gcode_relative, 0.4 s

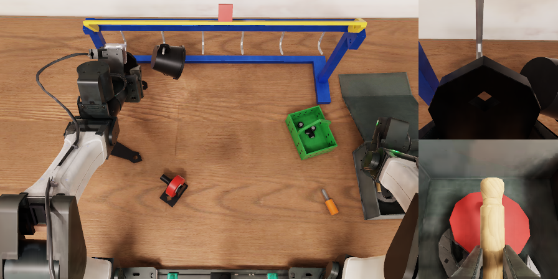R 238 -444 70, 2 -70 -71, -100 -3 0, 16. L 474 227 177, 87 -9 -49, -6 -100 8, 58. Camera 42 35 898, 34 -1 -94, 0 -100 0

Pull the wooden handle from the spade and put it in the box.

T1 G91 G1 X0.0 Y0.0 Z0.0 A0.0 B0.0 C0.0 S2.4
T2 G91 G1 X0.1 Y-0.1 Z0.2 A0.0 B0.0 C0.0 S17.3
